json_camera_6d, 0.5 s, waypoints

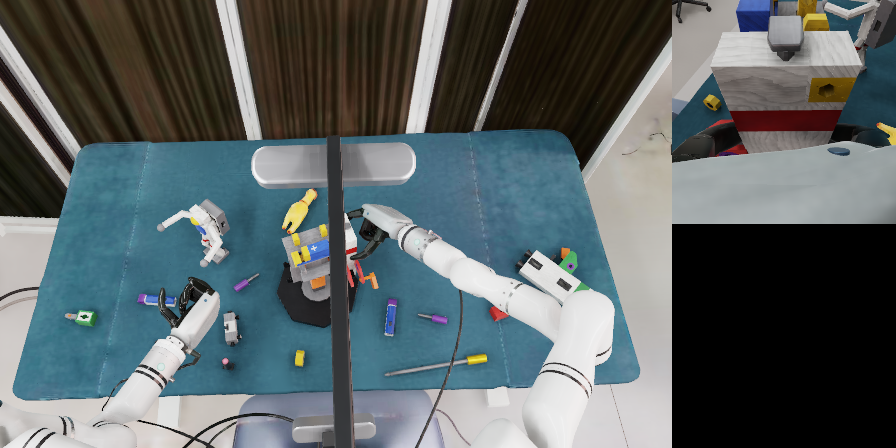R 27 42 1184, -81 51 30, -33 -81 48, 66, tips -13 87 133, -25 140 150, -24 69 86, -40 74 74, -55 78 62. L -308 121 1061, -58 -56 59, 81 -35 47, 48, tips -11 88 129, 3 131 152, 10 72 83, 28 75 80, 45 79 71. Camera 1238, -1 -49 -87
{"right": {"position": [0.027, 0.042, 1.184], "rotation": [-0.481, -0.288, -0.828, -0.333, -0.814, 0.477], "gripper": 0.066, "thumb": [-0.013, 0.087, 0.133], "index": [-0.025, 0.140, 0.150], "middle": [-0.024, 0.069, 0.086], "ring": [-0.040, 0.074, 0.074], "little": [-0.055, 0.078, 0.062]}, "left": {"position": [-0.308, 0.121, 1.061], "rotation": [0.060, -0.756, -0.652, 0.809, -0.346, 0.475], "gripper": 0.048, "thumb": [-0.011, 0.088, 0.129], "index": [0.003, 0.131, 0.152], "middle": [0.010, 0.072, 0.083], "ring": [0.028, 0.075, 0.080], "little": [0.045, 0.079, 0.071]}}

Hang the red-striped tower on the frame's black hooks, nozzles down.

{"right": {"position": [0.027, 0.043, 1.185], "rotation": [-0.483, -0.287, -0.827, -0.332, -0.814, 0.476], "gripper": 0.089, "thumb": [-0.013, 0.087, 0.133], "index": [-0.025, 0.141, 0.150], "middle": [-0.024, 0.069, 0.086], "ring": [-0.040, 0.074, 0.074], "little": [-0.055, 0.078, 0.062]}, "left": {"position": [-0.308, 0.121, 1.062], "rotation": [0.058, -0.754, -0.654, 0.809, -0.349, 0.473], "gripper": 0.055, "thumb": [-0.012, 0.090, 0.127], "index": [0.003, 0.129, 0.151], "middle": [0.010, 0.072, 0.083], "ring": [0.028, 0.075, 0.080], "little": [0.045, 0.079, 0.071]}}
